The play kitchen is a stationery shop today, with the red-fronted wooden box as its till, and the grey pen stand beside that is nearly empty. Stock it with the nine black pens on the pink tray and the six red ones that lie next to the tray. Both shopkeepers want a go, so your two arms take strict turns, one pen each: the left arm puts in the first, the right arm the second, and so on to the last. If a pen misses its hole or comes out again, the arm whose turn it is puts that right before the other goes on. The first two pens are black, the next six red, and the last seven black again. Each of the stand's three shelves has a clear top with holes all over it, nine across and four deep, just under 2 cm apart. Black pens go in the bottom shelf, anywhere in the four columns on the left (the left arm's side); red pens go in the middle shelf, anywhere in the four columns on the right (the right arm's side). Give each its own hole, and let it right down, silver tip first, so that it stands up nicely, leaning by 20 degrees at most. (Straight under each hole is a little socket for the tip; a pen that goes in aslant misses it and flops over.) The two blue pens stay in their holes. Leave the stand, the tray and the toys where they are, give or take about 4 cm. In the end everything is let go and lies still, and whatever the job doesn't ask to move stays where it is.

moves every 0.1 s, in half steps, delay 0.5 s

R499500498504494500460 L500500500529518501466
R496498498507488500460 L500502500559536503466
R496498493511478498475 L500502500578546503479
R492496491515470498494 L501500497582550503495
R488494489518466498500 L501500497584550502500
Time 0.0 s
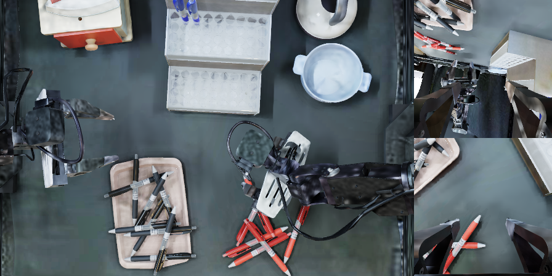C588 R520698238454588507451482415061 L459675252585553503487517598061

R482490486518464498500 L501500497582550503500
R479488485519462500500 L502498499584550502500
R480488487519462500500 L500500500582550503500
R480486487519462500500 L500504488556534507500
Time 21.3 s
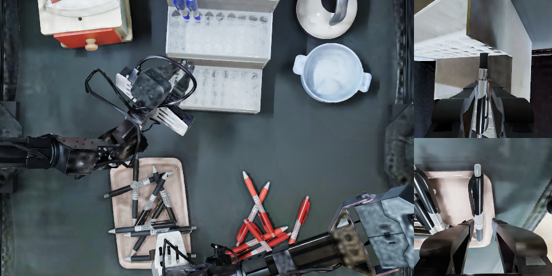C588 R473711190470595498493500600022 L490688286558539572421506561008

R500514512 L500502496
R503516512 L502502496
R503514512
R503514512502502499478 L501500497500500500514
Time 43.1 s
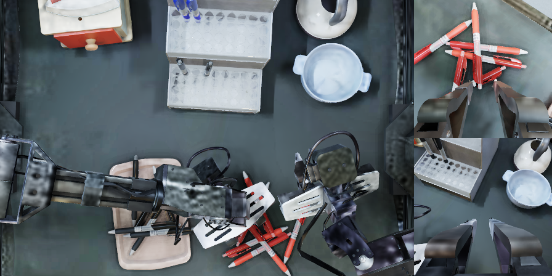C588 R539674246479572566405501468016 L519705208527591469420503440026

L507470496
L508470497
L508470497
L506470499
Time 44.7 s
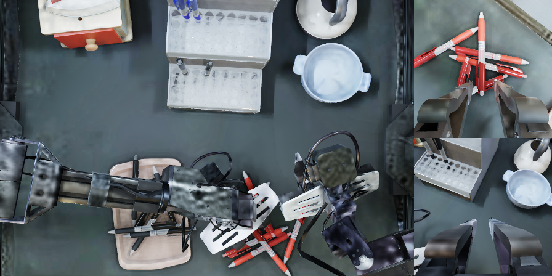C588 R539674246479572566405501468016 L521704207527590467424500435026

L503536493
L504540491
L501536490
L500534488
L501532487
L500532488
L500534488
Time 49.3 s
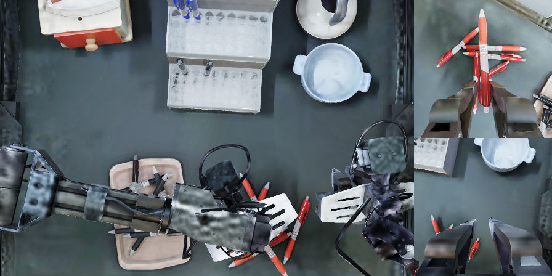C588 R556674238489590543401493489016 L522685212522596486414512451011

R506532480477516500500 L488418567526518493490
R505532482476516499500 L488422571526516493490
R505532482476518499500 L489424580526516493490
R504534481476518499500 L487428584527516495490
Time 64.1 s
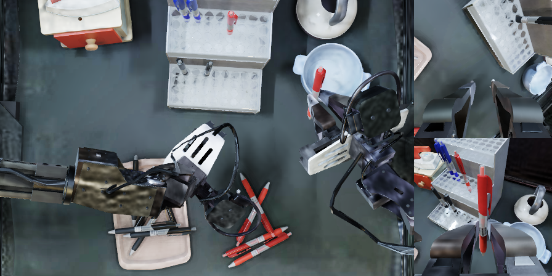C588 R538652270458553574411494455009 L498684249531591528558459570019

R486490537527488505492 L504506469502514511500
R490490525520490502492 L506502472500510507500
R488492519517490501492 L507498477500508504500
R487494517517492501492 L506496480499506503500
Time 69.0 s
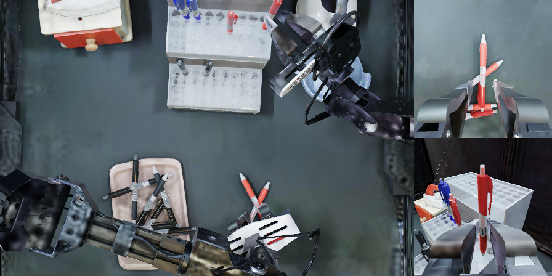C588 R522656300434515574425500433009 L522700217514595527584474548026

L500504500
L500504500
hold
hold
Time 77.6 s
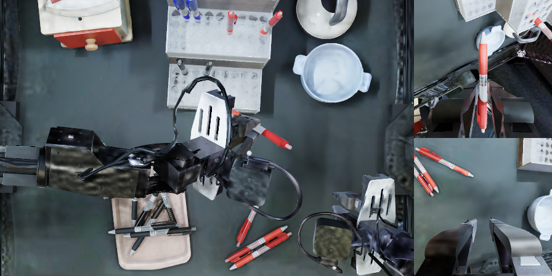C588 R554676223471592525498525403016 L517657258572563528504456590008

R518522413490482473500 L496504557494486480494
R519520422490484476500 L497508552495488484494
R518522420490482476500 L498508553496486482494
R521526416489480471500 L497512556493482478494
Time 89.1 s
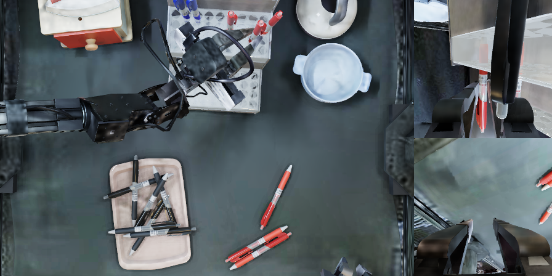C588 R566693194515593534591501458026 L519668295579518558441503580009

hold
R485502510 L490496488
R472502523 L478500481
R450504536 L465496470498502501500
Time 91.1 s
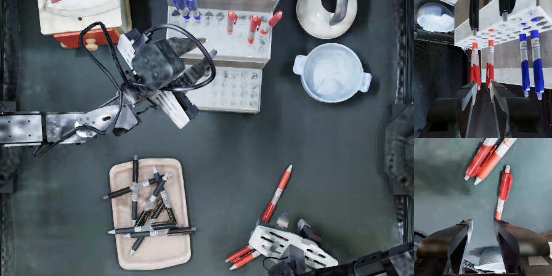C588 R539700215517592535590500457026 L498654286573539556439500579014

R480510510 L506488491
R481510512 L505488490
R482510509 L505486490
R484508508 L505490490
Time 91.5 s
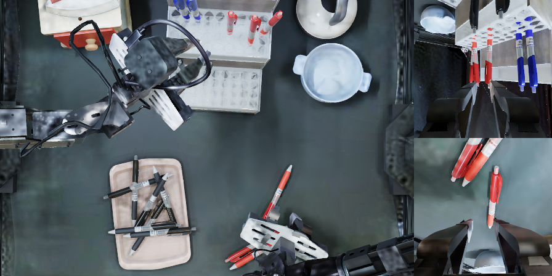C588 R536702217517592535590500457026 L497653285572542555439502579014

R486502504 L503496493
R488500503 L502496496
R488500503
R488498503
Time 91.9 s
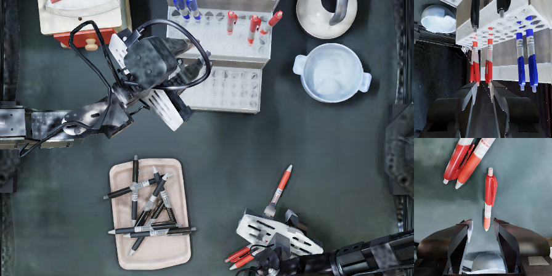C588 R535704219517592535590500457026 L497652285573541555439503579014

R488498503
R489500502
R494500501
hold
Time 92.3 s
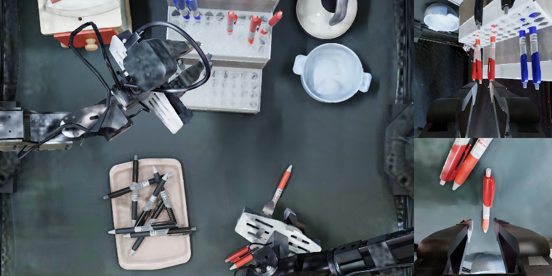C588 R534705219517592535590500457026 L497651284573541554440503580014

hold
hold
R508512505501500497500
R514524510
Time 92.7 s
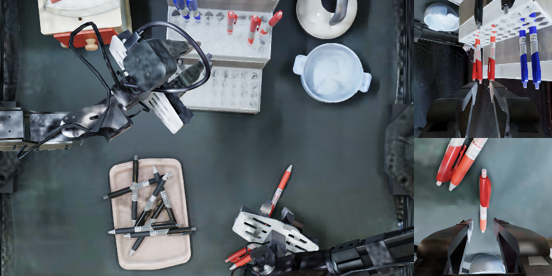C588 R533705219516592535590500457026 L497651284573541554440503580014

R515524512
R513522513
R512524511
R513526513
R510524512
R511518510
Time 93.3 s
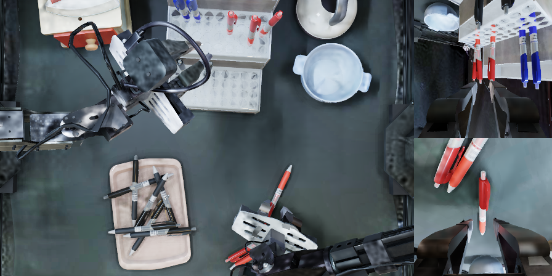C588 R533707220516592535591500458026 L497651284573541554440503580014

R513516509
R513518509
R511516510
R508514509
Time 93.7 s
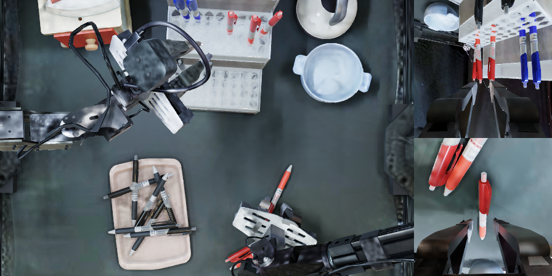C588 R534710221516592535591500458026 L497651284574541554440503580014

R504510507501502502500
R506508506
R506506506
R510506505
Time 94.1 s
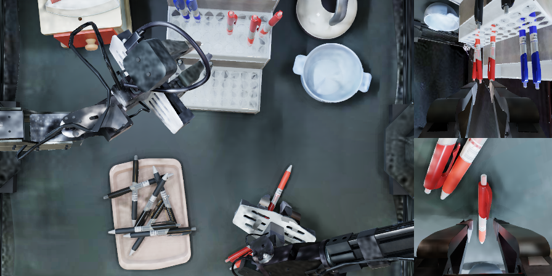C588 R534712222516592535591500458026 L497651284574541554440503580014

R510506505
R509504506
R509504504
R509504506
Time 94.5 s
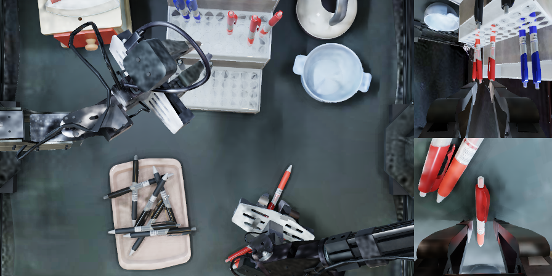C588 R533713222515593534591501458026 L497651284574541554440503580014

R505502504
R504502502
hold
hold
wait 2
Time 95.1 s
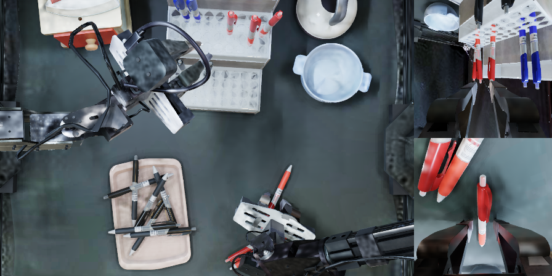C588 R534714222516592535591501458026 L497651284574541554440503580014

R500500500499500498474
R499498498500500500474
R497498499500500500487
R498500501500500500491
R500500500500500500491
R499498498500500500491
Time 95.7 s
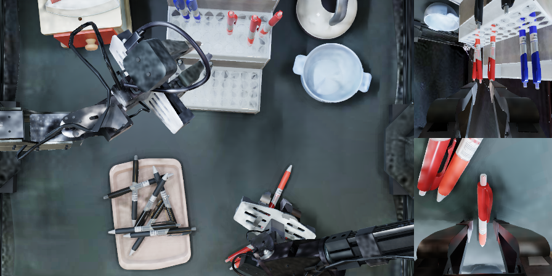C588 R534714223516592535590500457013 L497651284574541554440503580014

R500486500 L501502497505502504500
R499472498 L502506492511504510500
R498444501495506508491 L504512483516508518500
R494422501492512517491 L506518475520512525500
R493410507492520524491 L507522474521512529500
R500412512491526527491 L506526472522512531500
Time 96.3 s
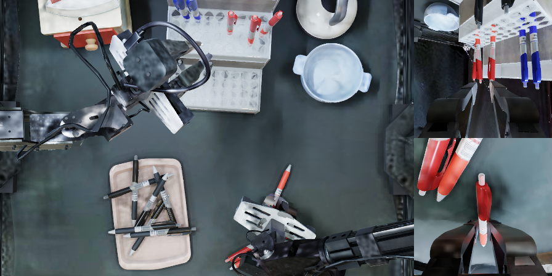C588 R535714223516592535590500457009 L497651284574541554440502580014

R502434511494520520491 L504522481515508524500
R502436515493520523491 L505522478515512524500
R504432518493524526491 L504522476517514527500
R502444515492518521491 L506520480513510520500
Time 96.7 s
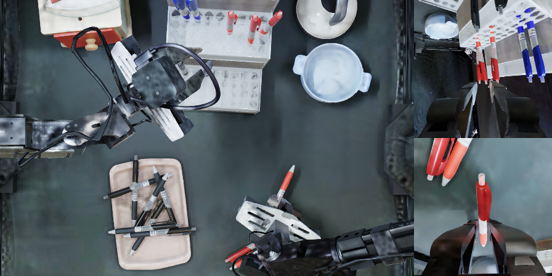C588 R534705223513594532588504453009 L498652281572543554445487583014

R500446519493520523491 L506522475514512522500
R502438525491526527491 L507524474518514529500
R500428533490530532491 L506528468521518534500
R500428538491530534491 L506526465519520533500
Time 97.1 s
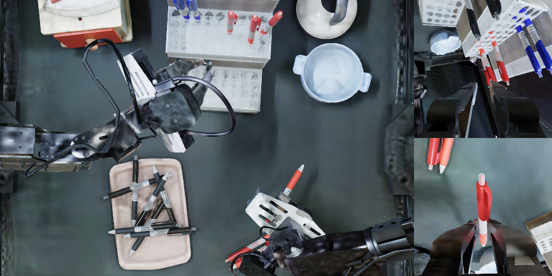C588 R534691226502596526578515439009 L498655277569548554457466584014

R499434540491530534491 L506528465519522533500
R499438540491530534491 L506530468519522533500
R500444545491530534491 L506528465516522533500
R499448548490530532491 L508528464516522533500
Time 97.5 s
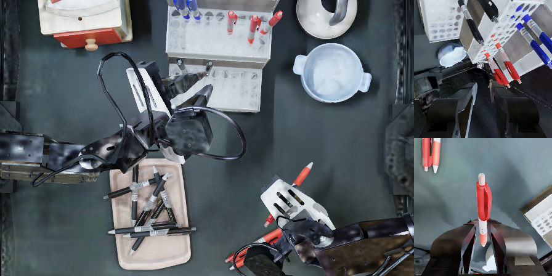C588 R535682229493597522567521429009 L499657273566552554470453583014

R496454550490530532491 L507528462515524531500
R495456553491532534491 L507528462515526531500
R495460553491532534491 L507526462513526532500
R496464554491530531492 L506528465513526532500
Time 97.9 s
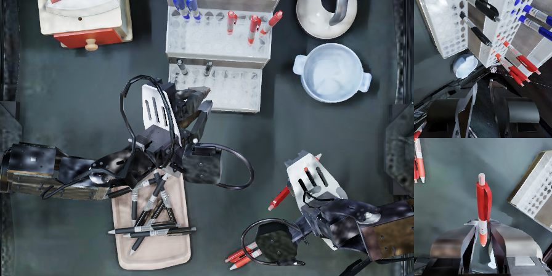C588 R535669237475595519545529415009 L499662267561560552497436577014

R492466555491530531491 L506528465512528530500
R493470556491530531491 L507528462512528530500
R490474556491530534491 L505528464511530529500
R491476557491532534492 L505528464511530529500
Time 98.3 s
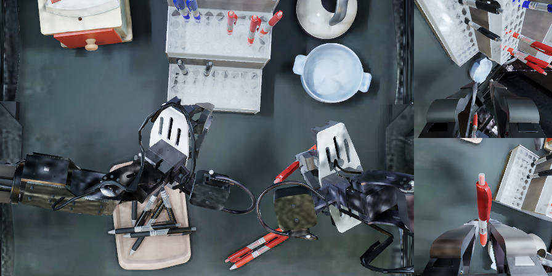C588 R535661244461590519524530408009 L500665261558565549520430569014

R488480557492530533492 L505526464508530528500
R488484557491530531492 L507526462507532526500
R486488556491530531492 L506528461507532526500
R484490557491530531491 L506528461507532526500
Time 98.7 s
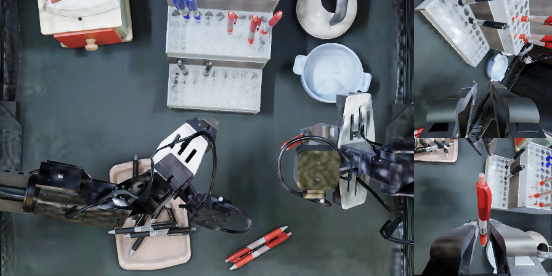C588 R534655254448582522500526403009 L501669256553572545545431556014

R483494556492530533492 L506528461507534526500
R482496554492530533491 L506524461506534525500
R481498552492528533492 L505526464505534523500
R478500552493528530492 L504528462503536524500
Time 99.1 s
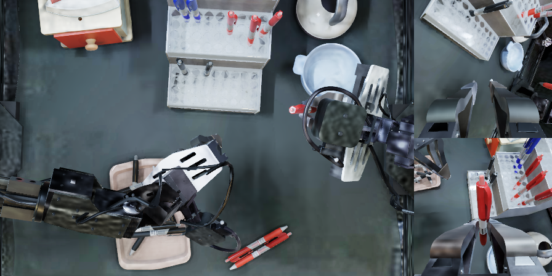C588 R533651264437572529477517404009 L501672250549578540567437539014

R478508552493528530492 L504526462503536524500
R475510546495526529492 L503526460502536522500
R473512543496526528492 L504528462502536522500
R472512541496526528492 L506526461501538521500
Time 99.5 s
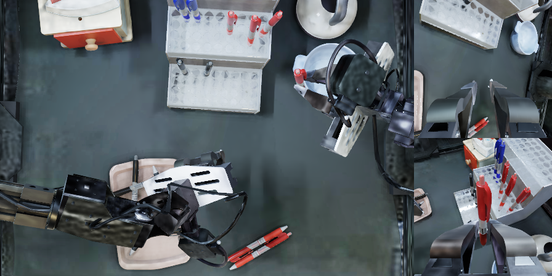C588 R531649275429558539453501412009 L502676243544583534585449515014

R470516535499522524492 L504526462500538519500
R471518530501518521492 L504524462500538519500
R476518522501514513492 L504524462499538517500
R480516517502512511491 L503526463499538517500
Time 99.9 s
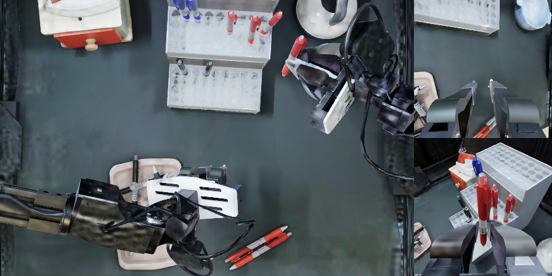C588 R528649282427548548439485422009 L503679238539588527592461495014

R484512505503506505492 L502524461498540515500
R490510499 L503524460498540515500
R492508495504496495492 L504524462497540514500
R495506496 L503524463497540514500
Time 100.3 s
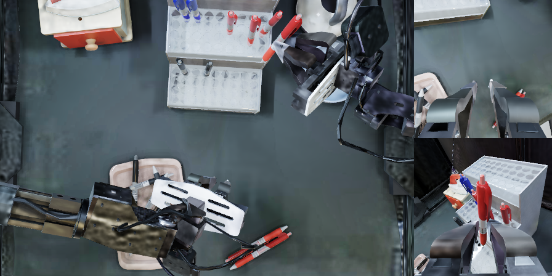C588 R524650289428537558431469435009 L504683232535592520591472470014

R495504496 L502522466496540512500
R496506498 L501520468495534510500
R496506498 L501518476496526509500
R496502498 L502514480495520508500
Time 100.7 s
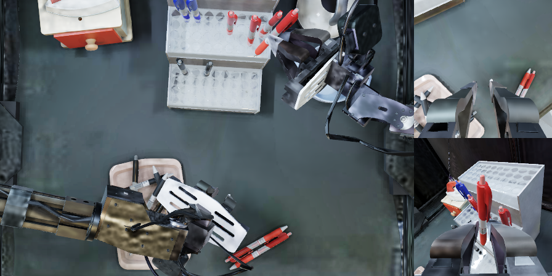C588 R522651291429534562429466438009 L505687226530595512582481446014

L500514481495518508500
L501512483496518505500
L500512488496514505500
L501508490496514505500
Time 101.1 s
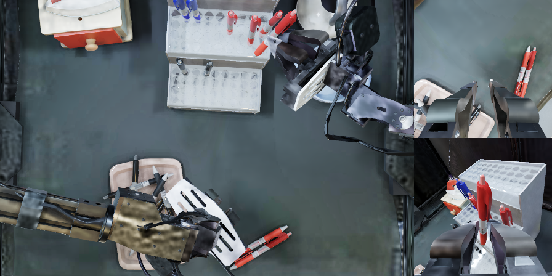C588 R522652291429534561430467437009 L506690221526597504567485427014

L501510487496514505500
L500508493497508502500
L499506498
L499504503
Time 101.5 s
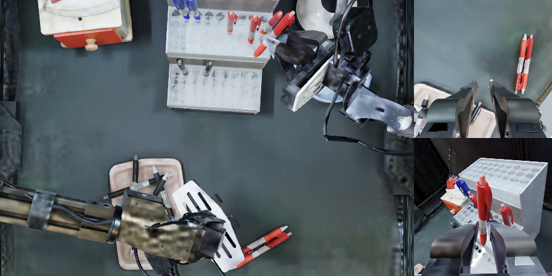C588 R522652290429535561430468437009 L506691217523597500556487418014

L498506501
L497504499
L497504502
L499504503
